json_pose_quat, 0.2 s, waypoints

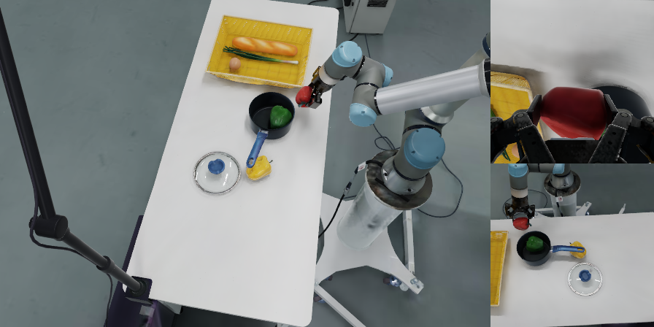R 427 1 117, 31 -1 -95, -50 85 -18, 73. Camera 36 826 1266, 30 -35 -89, -76 -64 0
{"arm": {"position": [0.427, 0.001, 0.117], "rotation": [0.150, -0.270, 0.950, -0.050], "gripper": 0.073}}

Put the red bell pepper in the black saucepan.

{"arm": {"position": [0.478, 0.064, 0.147], "rotation": [0.152, -0.306, 0.939, -0.044], "gripper": 0.033}}
